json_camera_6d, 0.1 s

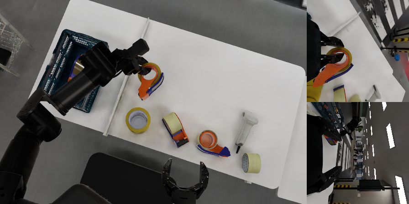R 114 185 964, 10 -99 9, 99 10 -2, 97. L -32 -157 1252, 51 -1 86, 42 88 -23, 25. Camera 1293, 1 -19 -98
{"right": {"position": [0.114, 0.185, 0.964], "rotation": [-0.010, -0.088, -0.996, 0.995, 0.100, -0.018], "gripper": 0.097}, "left": {"position": [-0.032, -0.157, 1.252], "rotation": [0.752, -0.478, -0.454, 0.417, 0.878, -0.233], "gripper": 0.025}}

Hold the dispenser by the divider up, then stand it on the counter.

{"right": {"position": [0.094, 0.174, 0.969], "rotation": [0.002, -0.104, -0.995, 1.000, -0.001, 0.003], "gripper": 0.091}, "left": {"position": [-0.028, -0.159, 1.192], "rotation": [0.582, -0.415, -0.699, 0.339, 0.905, -0.255], "gripper": 0.000}}
